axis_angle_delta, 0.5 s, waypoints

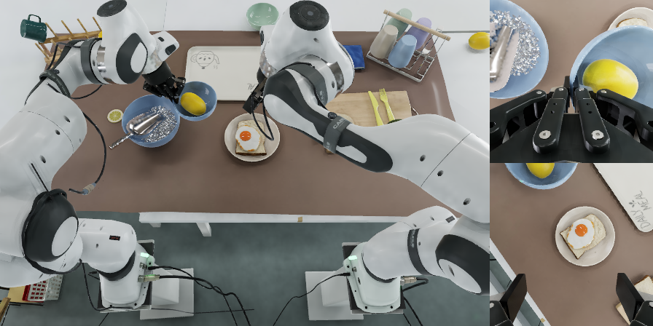R 347 -33 357, 18 25 -95, 82 -58 0, 87. L 424 218 244, -2 -20 -98, -9 -98 20, 6. Camera -195 -18 1129, 42 2 -91, 1 -100 -2

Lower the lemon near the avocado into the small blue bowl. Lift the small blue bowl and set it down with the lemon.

right position: -0.4 -0.7 0.2; rotation: 0.86 -0.33 -0.39 0.1; gripper: 8.8
left position: 0.0 0.0 0.0; gripper: 0.0
